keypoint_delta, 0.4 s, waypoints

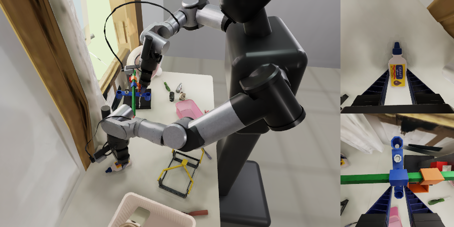R -146 654 809, -35 94 -3, -11 -1 99, 35. L -221 815 467, -14 98 -12, -56 2 83, 46. Camera 828, 1 71 70, 100 -1 0

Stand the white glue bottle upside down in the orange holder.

R510473502500501495499501504 L501473502524499464474501538
